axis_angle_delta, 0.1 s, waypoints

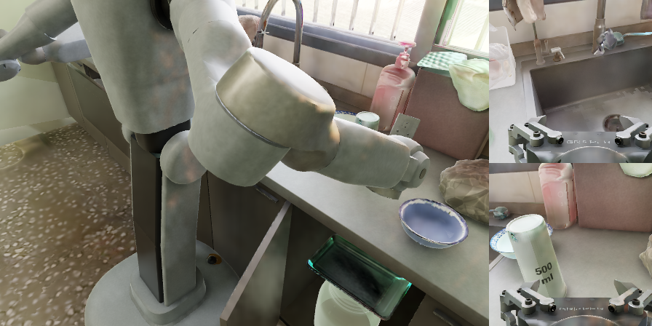R 374 -457 117, 79 34 -50, 33 -94 -12, 101. L 311 330 138, 79 -24 -56, -30 -95 -2, 102. Camera -354 -729 596, 54 60 -59, 75 -67 0

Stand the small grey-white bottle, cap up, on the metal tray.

right position: 0.4 5.1 -0.2; rotation: -0.32 -0.20 0.92 13.5; gripper: 10.2
